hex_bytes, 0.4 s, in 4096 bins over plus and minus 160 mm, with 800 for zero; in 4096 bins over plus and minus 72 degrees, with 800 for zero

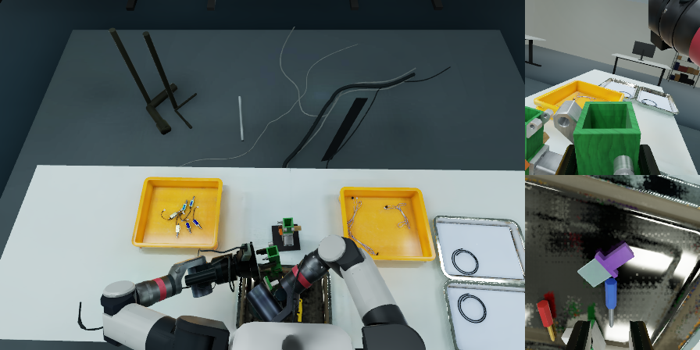R -11 1245 106, -2 99 10, -98 0 -20, 26. L 13 1063 238, 97 -4 23, 22 -20 -95, 36. Camera 1309, -2 89 45, 100 2 0

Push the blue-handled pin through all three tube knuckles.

7FB8027FE7FF7FF7FF7586296D4AF581C75A6C8FFF
